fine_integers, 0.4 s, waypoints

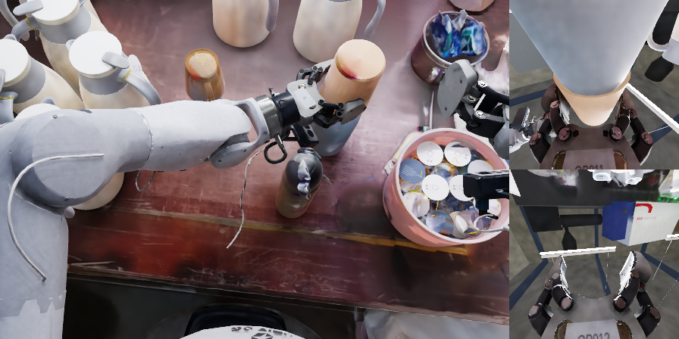R 441 -217 472, 93 23 -27, -23 97 2, 103. L 558 -114 230, 49 -87 6, 87 49 -1, 92. Camera 142 26 874, 34 1 -94, 12 -99 3
44123,-21726,47172,-2049,18411,1826,10270,55807,-11378,22999,7853,13650,-8448,9234

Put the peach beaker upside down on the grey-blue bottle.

44138,-21728,47149,-2044,18414,1836,10365,55817,-11041,22912,7865,13687,-8425,12550
